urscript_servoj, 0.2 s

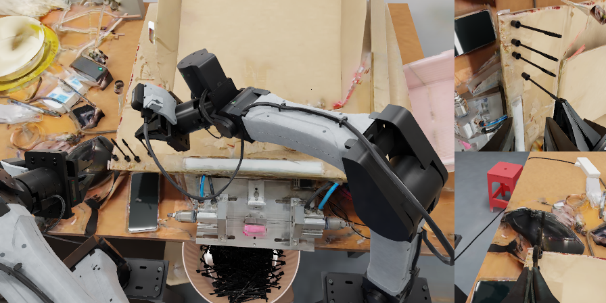R joints 50 111 83 -4 -44 -26, 242 211 252, -14 91 -39, 98 17 4, 3. L joints 50 38 59 -88 36 -47, 142 282 287, 66 -14 -74, 75 3 66, 23. Camera -81 -4 778, 48 7 -87, 7 -100 -4
servoj([0.8805, 1.9360, 1.4412, -0.0614, -0.7610, -0.4507]) # right
rq_move(248) # right
servoj([0.8652, 0.6612, 1.0310, -1.5379, 0.6370, -0.8120]) # left
rq_move(196) # left

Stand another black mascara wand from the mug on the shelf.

servoj([0.8806, 1.9374, 1.4277, -0.0491, -0.7599, -0.4475]) # right
rq_move(255) # right
